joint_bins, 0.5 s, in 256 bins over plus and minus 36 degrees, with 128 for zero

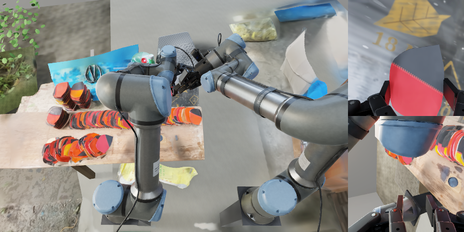R joints -61 -102 -105 -55 148 9, 439 44 290, -35 77 -53, 22 -48 -85, 32. L joints -97 -127 -91 -52 89 56, 644 91 17, 0 -1 -100, -90 -44 0, 69. Camera -137 44 1011, 52 3 -86, 1 -100 -3

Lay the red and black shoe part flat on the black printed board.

128 128 128 128 128 128 92 128 127 127 130 128 128 190
